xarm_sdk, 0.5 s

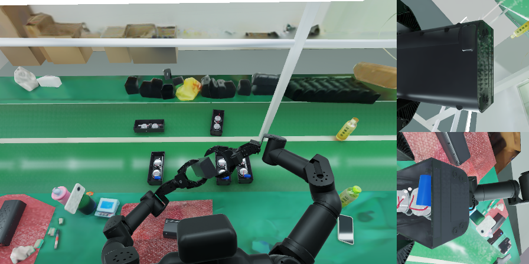R 473 -52 325, -7 83 -55, 72 42 55, 108. L 486 -43 293, 28 -89 36, 71 45 54, 89. Camera -59 16 1244, 63 -4 -77, -7 -100 -1
right.set_servo_cartesian([473.0, -52.3, 325.0, 134.8, -39.0, 152.9])
right.set_gripper_position(850)
left.set_servo_cartesian([485.9, -43.0, 293.2, 56.1, 49.2, -9.6])
left.set_gripper_position(703)

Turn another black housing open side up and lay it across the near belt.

right.set_servo_cartesian([470.5, -40.7, 315.8, 135.1, -38.9, 152.9])
right.set_gripper_position(847)
left.set_servo_cartesian([486.1, -43.2, 293.4, 56.2, 49.2, -9.5])
left.set_gripper_position(384)
